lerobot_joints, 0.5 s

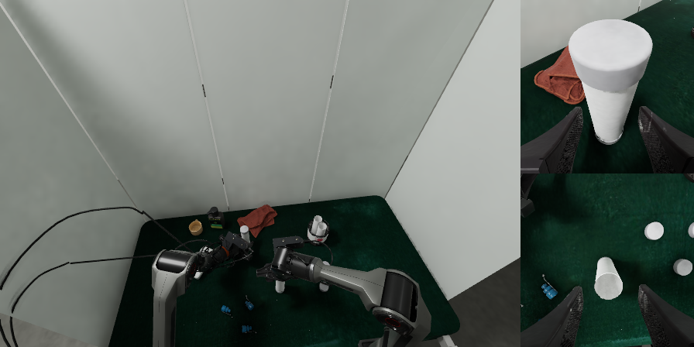R joints 57 102 -73 -15 61 63, 241 -37 153, 24 -3 -97, 0 -100 3, 56. L joints -16 128 -54 35 -43 -13, 440 87 44, 65 -58 -49, -66 -75 0, 57. Camera -80 37 975, 70 -4 -71, -8 -100 -3
{"right_j1.pos": 56.8, "right_j2.pos": 102.3, "right_j3.pos": -73.4, "right_j4.pos": -14.8, "right_j5.pos": 61.3, "right_j6.pos": 62.5, "right_grip.pos": 56, "left_j1.pos": -16.2, "left_j2.pos": 128.4, "left_j3.pos": -54.3, "left_j4.pos": 35.3, "left_j5.pos": -43.4, "left_j6.pos": -13.5, "left_grip.pos": 57}

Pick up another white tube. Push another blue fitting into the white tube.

{"right_j1.pos": 56.8, "right_j2.pos": 102.3, "right_j3.pos": -73.4, "right_j4.pos": -14.8, "right_j5.pos": 61.3, "right_j6.pos": 62.5, "right_grip.pos": 56, "left_j1.pos": -15.6, "left_j2.pos": 116.7, "left_j3.pos": -43.3, "left_j4.pos": 37.0, "left_j5.pos": -40.1, "left_j6.pos": -11.2, "left_grip.pos": 59}
